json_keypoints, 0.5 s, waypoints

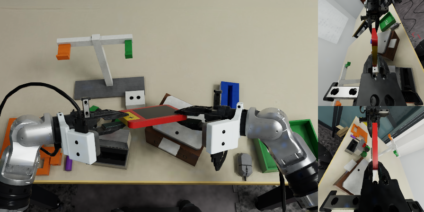R 311 -56 180, 27 91 -31, 75 1 66, 12. L 303 58 187, 30 -91 -30, -76 -3 -65, 12. Camera 78 -9 677, 46 -1 -89, -1 -100 0
{"right": {"points": [279.0, -164.8, 217.9, 299.3, -55.6, 169.7, 323.2, -55.4, 191.0]}, "left": {"points": [267.6, 166.8, 223.9, 291.2, 57.8, 177.0, 315.2, 58.7, 197.6]}}

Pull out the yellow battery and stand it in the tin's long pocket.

{"right": {"points": [281.7, -175.0, 214.1, 306.0, -65.5, 170.4, 320.9, -65.3, 183.8]}, "left": {"points": [262.6, 179.5, 228.7, 289.8, 70.7, 184.9, 305.0, 71.1, 197.9]}}
